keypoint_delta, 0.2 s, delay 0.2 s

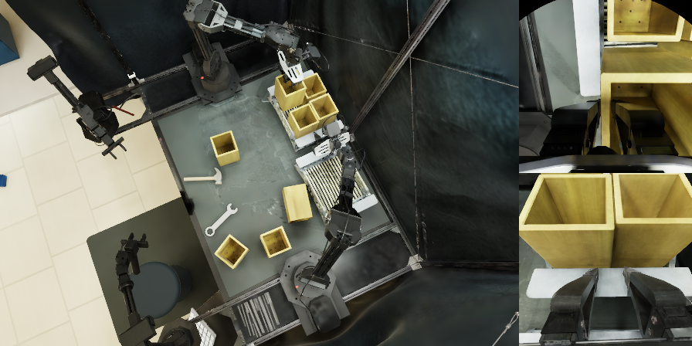R 246 1327 505, -36 54 76, 90 -2 43, 30. L 100 1213 683, -2 100 0, 42 1 -91, 7. Camera 1426, 0 97 24, 100 0 0

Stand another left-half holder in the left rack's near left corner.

R495509499501503496492504494 L503506500501499507507500493
